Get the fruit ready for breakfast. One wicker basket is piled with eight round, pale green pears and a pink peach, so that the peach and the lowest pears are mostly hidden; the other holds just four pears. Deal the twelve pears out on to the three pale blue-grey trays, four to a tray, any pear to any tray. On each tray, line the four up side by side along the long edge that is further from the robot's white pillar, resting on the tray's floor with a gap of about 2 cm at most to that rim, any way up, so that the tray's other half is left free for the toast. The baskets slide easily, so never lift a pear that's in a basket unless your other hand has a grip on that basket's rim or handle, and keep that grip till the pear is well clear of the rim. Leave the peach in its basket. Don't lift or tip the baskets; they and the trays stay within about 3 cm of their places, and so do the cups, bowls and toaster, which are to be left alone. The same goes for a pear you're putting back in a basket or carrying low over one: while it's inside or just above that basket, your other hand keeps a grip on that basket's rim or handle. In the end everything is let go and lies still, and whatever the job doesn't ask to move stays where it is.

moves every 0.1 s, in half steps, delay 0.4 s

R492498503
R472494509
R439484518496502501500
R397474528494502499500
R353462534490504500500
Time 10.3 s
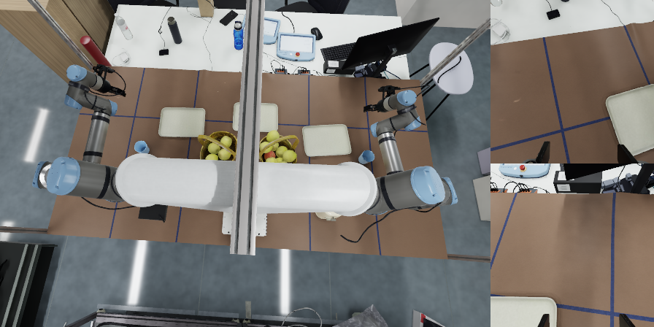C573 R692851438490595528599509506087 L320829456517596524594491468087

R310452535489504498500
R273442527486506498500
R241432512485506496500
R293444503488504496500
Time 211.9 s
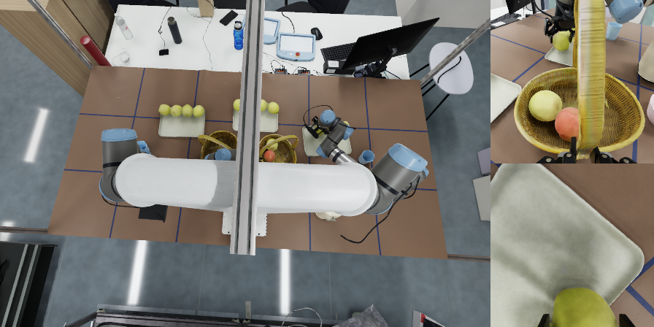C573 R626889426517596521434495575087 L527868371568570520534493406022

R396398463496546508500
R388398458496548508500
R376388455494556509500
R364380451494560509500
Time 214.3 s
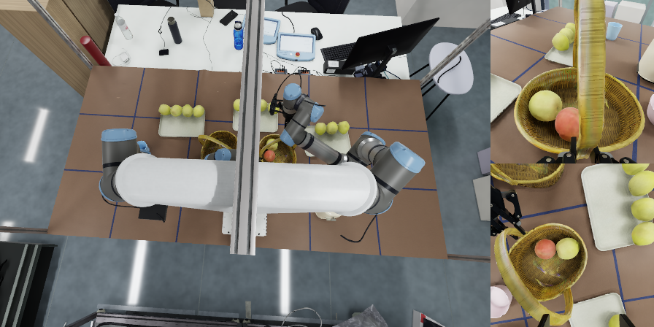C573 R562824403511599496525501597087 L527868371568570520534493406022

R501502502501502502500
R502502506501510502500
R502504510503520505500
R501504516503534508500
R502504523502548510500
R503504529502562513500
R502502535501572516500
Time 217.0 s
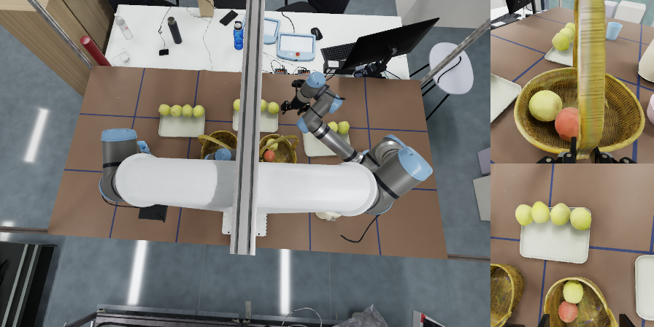C573 R564822418477597496597524504087 L527868371568570520534493406022

R497508500
R488526501497506502500
R476552500495512506500
R459586494490520510500
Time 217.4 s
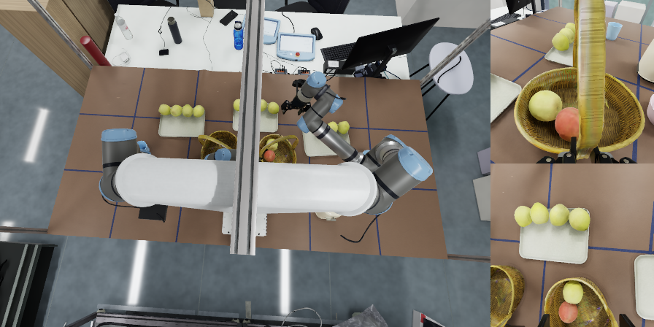C573 R565822418477597496597524503087 L527868371568570520534493406022

R446618486485528513500
R437644476481534515500
R435662462478540518500
R436674447474542518500
R443674435472542519500
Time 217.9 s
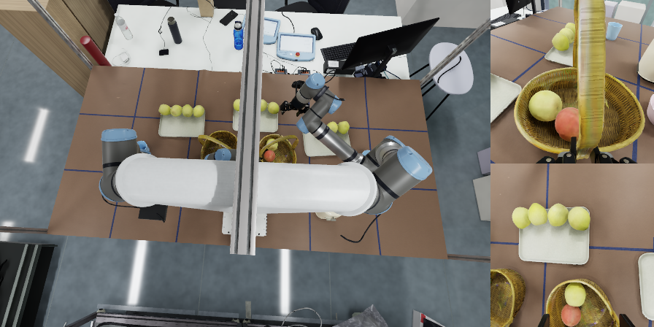C573 R563828419474597495597526498087 L527868371568570520534493406022

R450668425471540518500
R460650421471536515500
R470626426475532513500
R479594439480524509500
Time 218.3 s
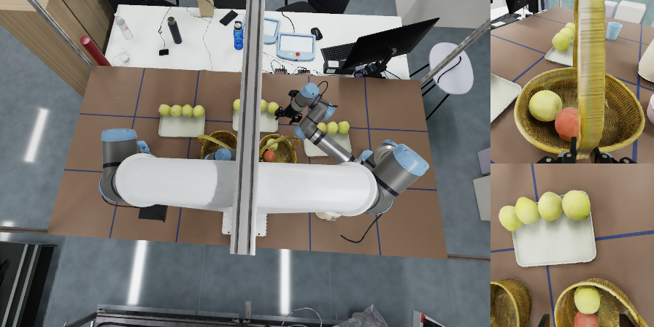C573 R556846415467594492593531480087 L527868371568570520534493406022

R488562458487514506500
R492536471492508503500
R493520483
R495510489
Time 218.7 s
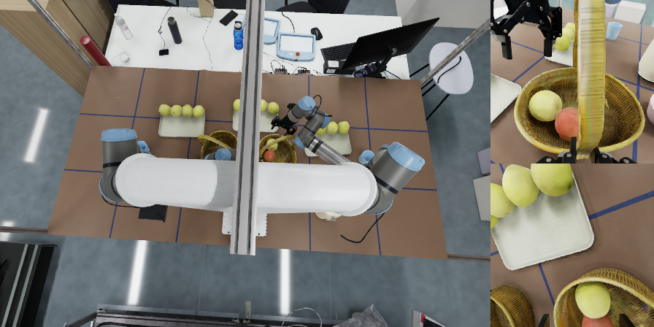C573 R551864407459590487586534462087 L527868371568570520534493406022

R495506493
R497502495
R498502497
hold
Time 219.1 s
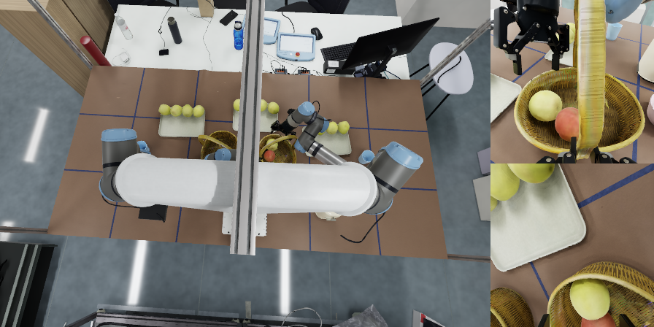C573 R550870403457589486583534456087 L527868371568570520534493406022

hold
hold
hold
hold
